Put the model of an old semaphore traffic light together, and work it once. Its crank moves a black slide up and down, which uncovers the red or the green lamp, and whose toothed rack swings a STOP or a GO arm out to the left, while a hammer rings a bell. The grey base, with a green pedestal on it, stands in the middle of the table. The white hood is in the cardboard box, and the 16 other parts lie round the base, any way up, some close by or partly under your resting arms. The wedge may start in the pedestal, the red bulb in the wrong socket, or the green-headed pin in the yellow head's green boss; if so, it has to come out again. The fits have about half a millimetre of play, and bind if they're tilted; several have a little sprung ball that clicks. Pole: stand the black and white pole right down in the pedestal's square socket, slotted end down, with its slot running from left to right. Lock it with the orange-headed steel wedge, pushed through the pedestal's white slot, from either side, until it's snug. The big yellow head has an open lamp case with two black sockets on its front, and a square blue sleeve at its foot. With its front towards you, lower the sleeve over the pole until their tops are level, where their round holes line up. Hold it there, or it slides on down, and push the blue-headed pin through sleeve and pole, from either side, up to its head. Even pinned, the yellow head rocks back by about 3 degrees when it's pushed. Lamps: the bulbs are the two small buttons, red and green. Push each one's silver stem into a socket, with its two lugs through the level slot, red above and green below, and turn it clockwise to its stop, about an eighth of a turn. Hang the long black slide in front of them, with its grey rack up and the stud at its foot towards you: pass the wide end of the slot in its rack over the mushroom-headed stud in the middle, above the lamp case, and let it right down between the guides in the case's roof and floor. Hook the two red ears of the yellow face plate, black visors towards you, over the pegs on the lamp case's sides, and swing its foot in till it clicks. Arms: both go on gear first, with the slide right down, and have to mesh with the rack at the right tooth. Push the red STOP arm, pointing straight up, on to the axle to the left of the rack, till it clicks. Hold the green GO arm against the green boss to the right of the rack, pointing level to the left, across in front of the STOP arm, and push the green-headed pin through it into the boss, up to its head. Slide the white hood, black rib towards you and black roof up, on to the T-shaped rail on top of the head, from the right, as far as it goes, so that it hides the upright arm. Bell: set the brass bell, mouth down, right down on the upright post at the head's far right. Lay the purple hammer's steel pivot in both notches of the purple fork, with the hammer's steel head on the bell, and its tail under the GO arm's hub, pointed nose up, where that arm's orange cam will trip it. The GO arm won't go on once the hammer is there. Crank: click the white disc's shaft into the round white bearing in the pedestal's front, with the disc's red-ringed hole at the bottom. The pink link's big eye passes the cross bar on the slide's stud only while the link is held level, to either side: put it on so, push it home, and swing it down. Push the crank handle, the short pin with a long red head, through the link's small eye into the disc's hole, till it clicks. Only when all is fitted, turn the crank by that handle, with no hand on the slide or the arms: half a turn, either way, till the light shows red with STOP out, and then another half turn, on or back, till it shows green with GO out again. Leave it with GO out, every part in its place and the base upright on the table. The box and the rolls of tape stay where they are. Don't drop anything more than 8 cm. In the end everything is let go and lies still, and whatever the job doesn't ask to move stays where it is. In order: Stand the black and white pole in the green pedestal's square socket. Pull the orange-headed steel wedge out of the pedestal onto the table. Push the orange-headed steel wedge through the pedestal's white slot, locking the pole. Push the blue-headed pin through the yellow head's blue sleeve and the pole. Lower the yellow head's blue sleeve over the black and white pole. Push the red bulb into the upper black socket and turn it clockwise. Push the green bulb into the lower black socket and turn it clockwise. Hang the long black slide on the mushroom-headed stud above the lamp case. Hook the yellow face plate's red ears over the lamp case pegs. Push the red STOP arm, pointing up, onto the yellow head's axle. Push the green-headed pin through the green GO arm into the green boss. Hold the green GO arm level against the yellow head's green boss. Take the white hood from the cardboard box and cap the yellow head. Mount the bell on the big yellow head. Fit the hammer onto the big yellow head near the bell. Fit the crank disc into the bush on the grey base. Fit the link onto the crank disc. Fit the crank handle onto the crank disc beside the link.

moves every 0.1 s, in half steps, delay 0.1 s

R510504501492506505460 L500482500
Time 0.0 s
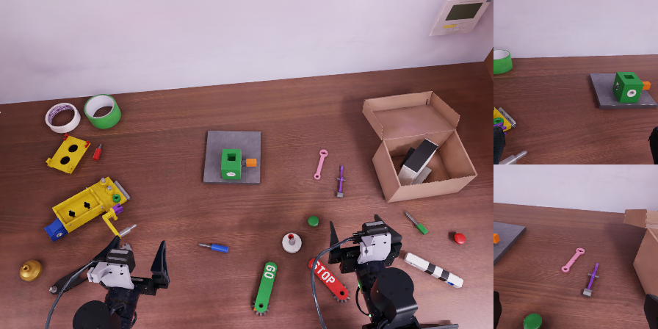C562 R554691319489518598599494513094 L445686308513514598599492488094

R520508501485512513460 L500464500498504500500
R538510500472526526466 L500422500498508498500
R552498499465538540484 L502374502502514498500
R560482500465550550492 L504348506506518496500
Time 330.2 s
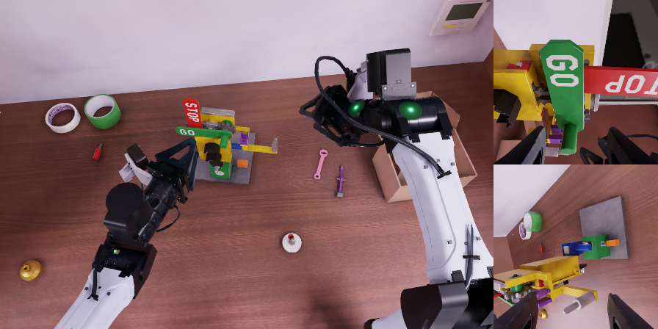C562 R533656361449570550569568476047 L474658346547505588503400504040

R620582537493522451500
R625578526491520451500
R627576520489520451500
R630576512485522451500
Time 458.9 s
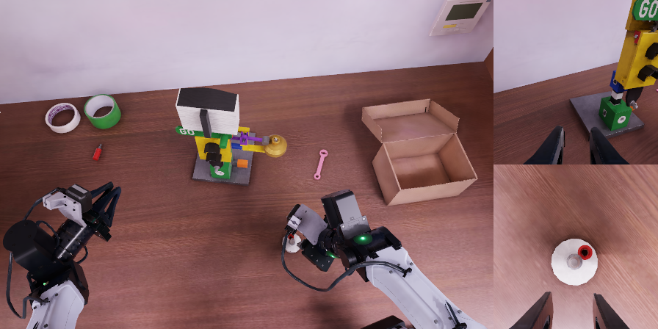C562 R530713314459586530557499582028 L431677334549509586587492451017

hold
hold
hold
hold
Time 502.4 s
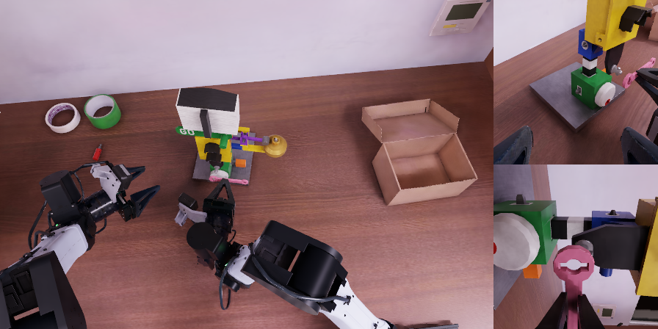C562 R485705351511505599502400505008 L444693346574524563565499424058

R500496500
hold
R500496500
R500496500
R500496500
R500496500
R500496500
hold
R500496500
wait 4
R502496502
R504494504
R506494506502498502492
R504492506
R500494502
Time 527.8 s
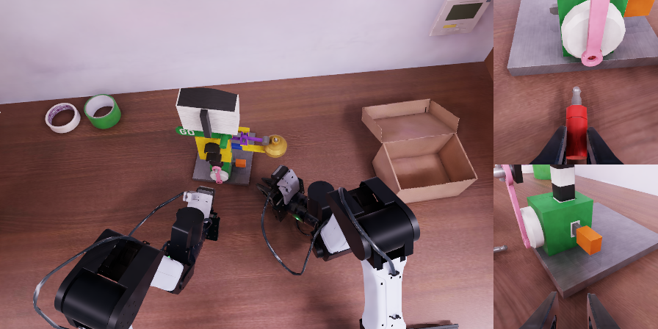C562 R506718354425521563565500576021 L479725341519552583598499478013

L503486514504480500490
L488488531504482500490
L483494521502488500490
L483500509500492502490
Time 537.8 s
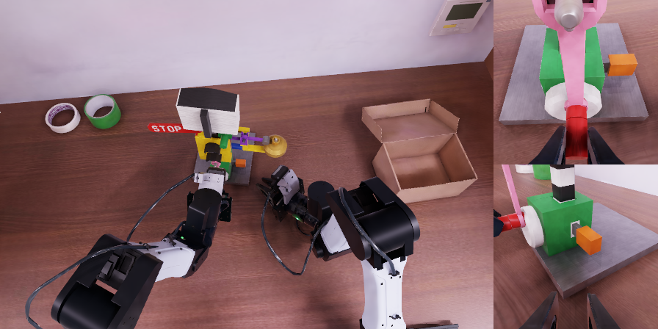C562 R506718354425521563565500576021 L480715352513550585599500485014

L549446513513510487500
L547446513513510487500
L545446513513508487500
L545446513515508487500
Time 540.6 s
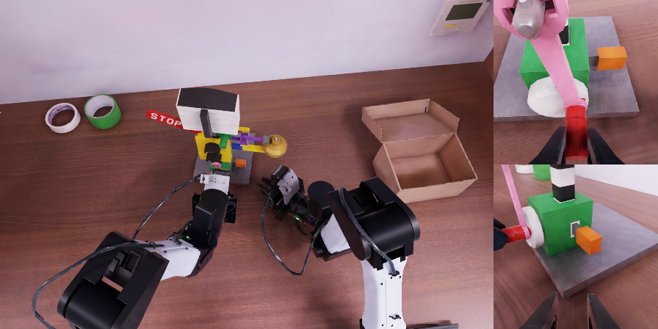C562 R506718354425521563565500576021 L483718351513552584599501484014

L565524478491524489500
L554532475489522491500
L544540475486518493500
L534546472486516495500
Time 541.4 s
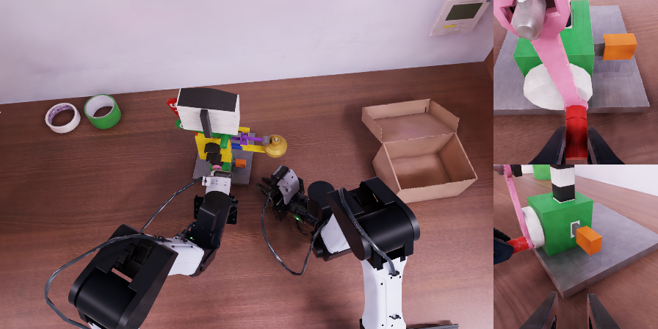C562 R506718354425521563565500576021 L483721351510552585599502487014

L476564462484498505500
L466562464484496505500
L458560467484494507500
L454556473484492507500
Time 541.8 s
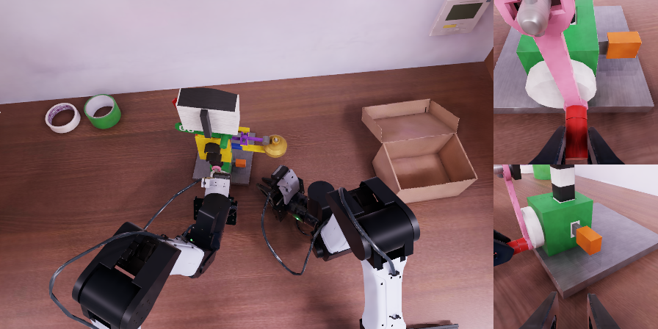C562 R506718354425521563565500576021 L482722351510551586599501488014

L453552479484490507500
L457548481486492507500
L455544481485490509500
L451544479487488509500
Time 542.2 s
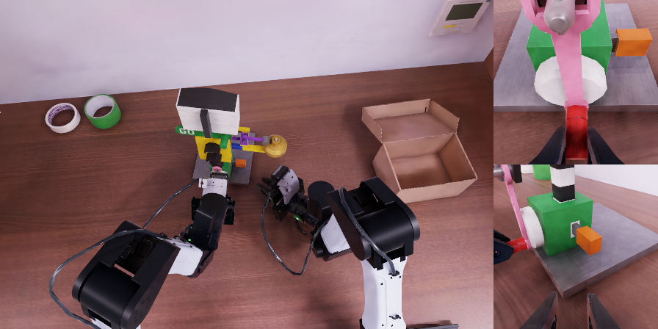C562 R506718354425521563565500576021 L481722352509551585599501489014

L445540479487486509500
L441540478487486509500
L441538478489484509500
L443538476489484509500
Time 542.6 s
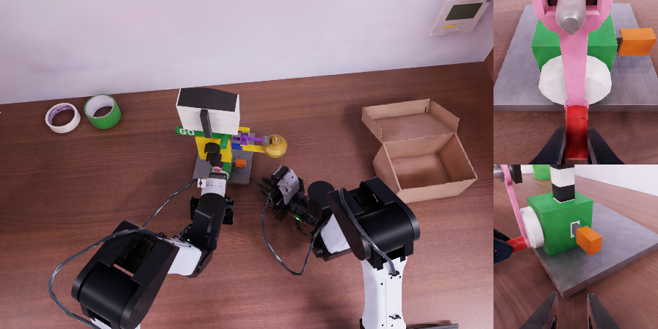C562 R506718354425521563565500576021 L480723352509551586599501489014

L445538477487486511500
L447538477487486511500
L447538475487486511500
L500500500500500500500
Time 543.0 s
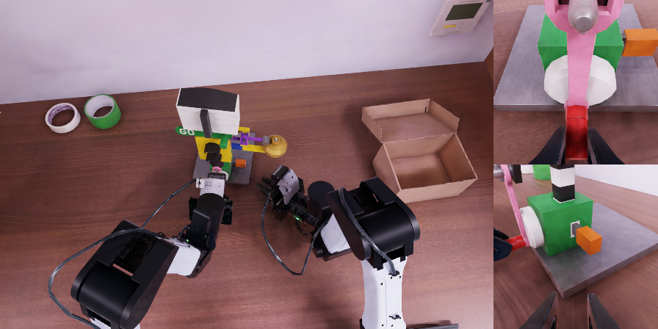C562 R506718354425521563565500576021 L479723352509551586599501489014

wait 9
L500500500
hold
hold
hold
hold
hold
L500500500500500500514
L500500500500500500513
L500500500500500500507
hold
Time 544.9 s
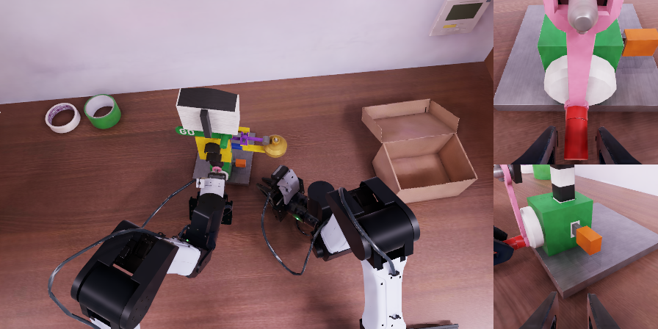C562 R506718354425521563565500576021 L479723352509551586599501489026

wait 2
L502498494
L503494488
L501488476
L498482464
L497476458
L499478456
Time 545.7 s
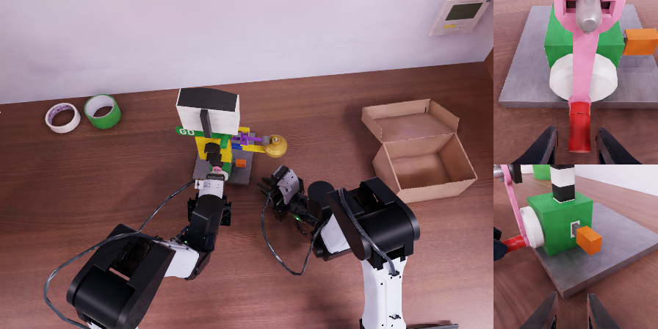C562 R506718354425521563565500576021 L478720349508551586599502489026

L498484460
L498490464
L498494468
L498494468
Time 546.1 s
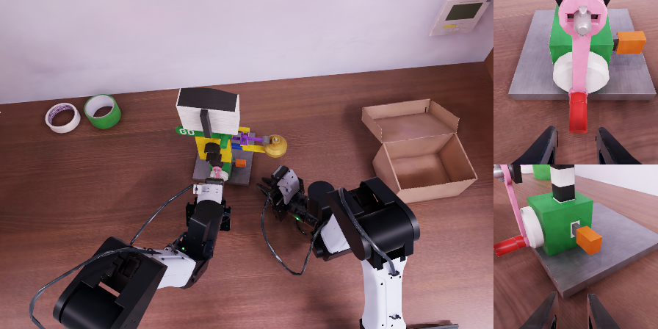C562 R506718354425521563565500576021 L478718346508550586599502489026

L498494468
L498492468
L500494472
L499498476
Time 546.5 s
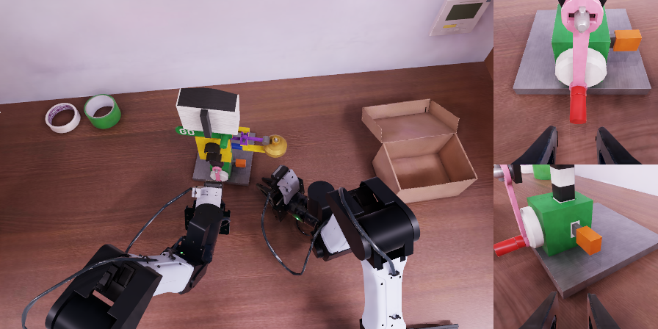C562 R506718354425521563565500576021 L478716344508550586599502490026

L499502480
L499504480
L499504482
L499504482
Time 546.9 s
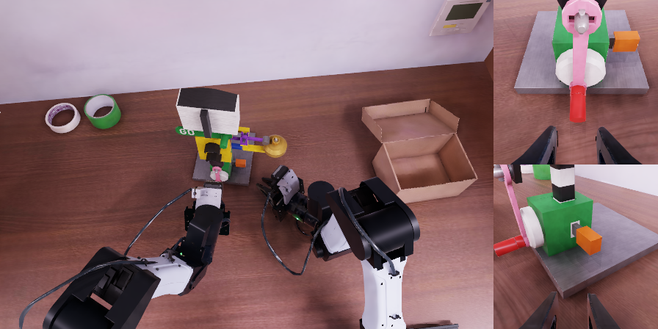C562 R506718354425521563565500576021 L478716343508550586599502490026

L499502488
L500500492
L500500496
hold
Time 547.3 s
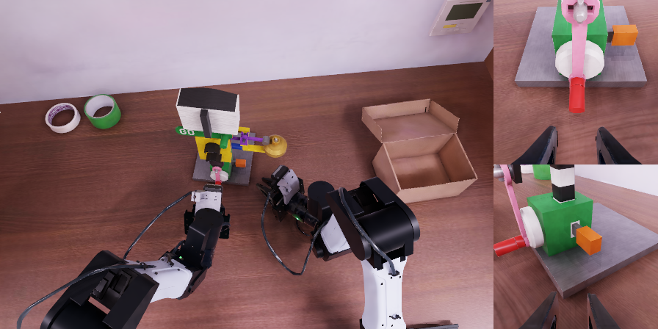C562 R506718354425521563565500576021 L478716341508551586599501490026

hold
hold
hold
hold
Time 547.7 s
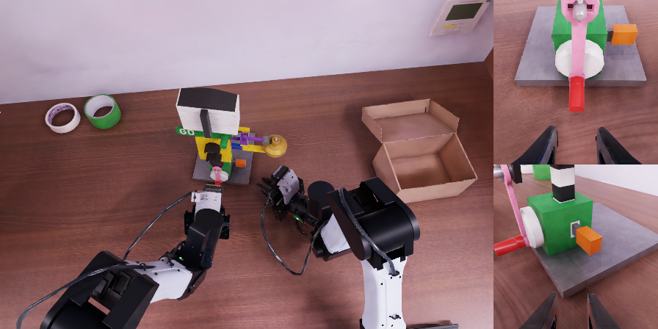C562 R506718354425521563565500576021 L478716341508551586599501490026

hold
hold
hold
hold
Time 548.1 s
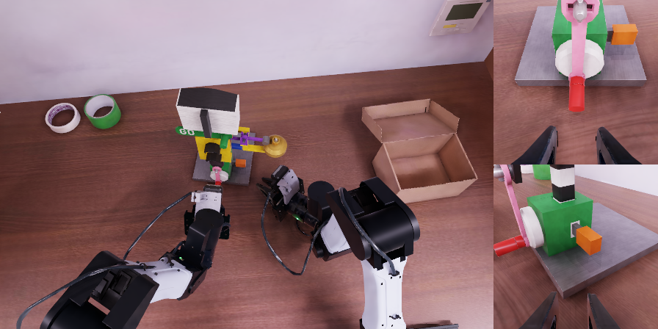C562 R506718354425521563565500576021 L478716341508551586599501490026

hold
hold
hold
hold
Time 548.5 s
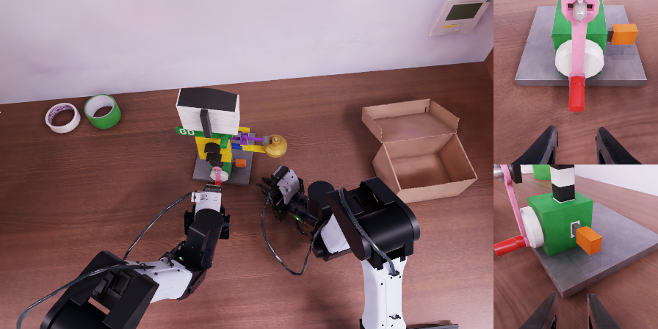C562 R506718354425521563565500576021 L478716341508551586599501490026

done
